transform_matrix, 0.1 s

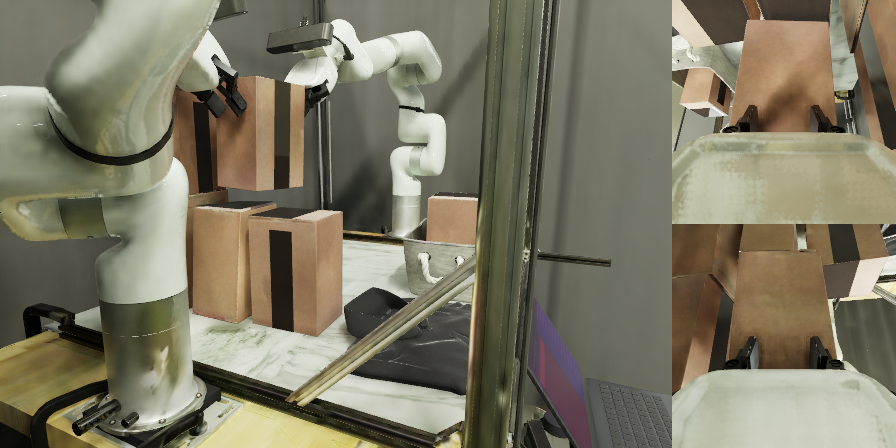R 90 69 399, 10 70 -71, -99 14 0, 51. L 116 233 400, -11 -70 -70, 99 -15 0, 51. Camera -413 853 330, 44 -88 -19, -90 -44 0
right matrix: -0.100 -0.990 0.102 0.090 -0.700 0.143 0.700 0.069 -0.707 -0.001 -0.707 0.399; gripper: 0.051
left matrix: 0.101 0.989 -0.109 0.116 0.697 -0.148 -0.701 0.233 -0.710 -0.005 -0.704 0.400; gripper: 0.051

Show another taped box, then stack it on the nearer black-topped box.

right matrix: -0.082 -0.993 0.083 0.099 -0.708 0.117 0.696 0.080 -0.701 -0.002 -0.713 0.399; gripper: 0.050
left matrix: 0.082 0.993 -0.079 0.119 0.713 -0.114 -0.692 0.243 -0.696 0.000 -0.718 0.397; gripper: 0.050
